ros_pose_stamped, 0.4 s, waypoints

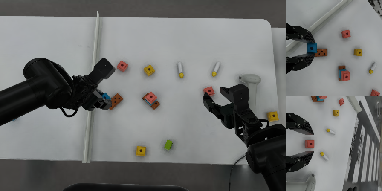R 482 -269 71, 71 27 -65, 35 -94 0, 52. L 457 124 59, 24 -24 -94, -71 -71 0, 31. Camera 116 -23 1155, 31 1 -95, 2 -100 0
right_pose: {position: {x: 0.4823, y: -0.2689, z: 0.0707}, orientation: {x: -0.894, y: -0.164, z: -0.410, w: 0.073}}
right_gripper: {position: 0.0520}
left_pose: {position: {x: 0.4570, y: 0.1235, z: 0.0592}, orientation: {x: 0.910, y: -0.377, z: 0.159, w: 0.066}}
left_gripper: {position: 0.0310}

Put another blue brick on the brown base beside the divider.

right_pose: {position: {x: 0.4829, y: -0.2743, z: 0.0707}, orientation: {x: -0.893, y: -0.157, z: -0.415, w: 0.071}}
right_gripper: {position: 0.0518}
left_pose: {position: {x: 0.4573, y: 0.1219, z: 0.0576}, orientation: {x: 0.910, y: -0.377, z: 0.159, w: 0.066}}
left_gripper: {position: 0.0185}
